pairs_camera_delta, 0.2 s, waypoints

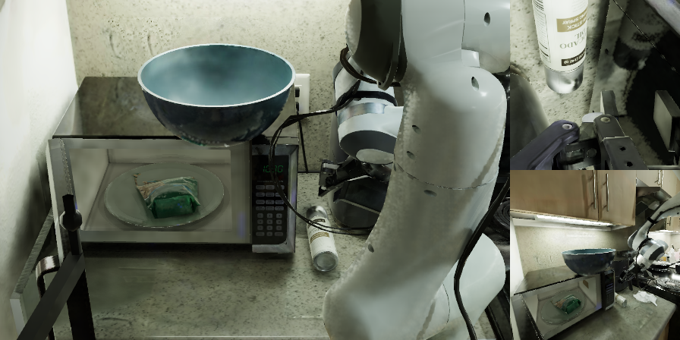R 149 45 1416, -42 38 82, -89 -33 -30, 30. Camera 928, 0 -86 -51

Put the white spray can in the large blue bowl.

position x=+4 y=+61 z=+19 rotation rx=-4.6 ry=+4.6 rz=-6.9 grip=+38
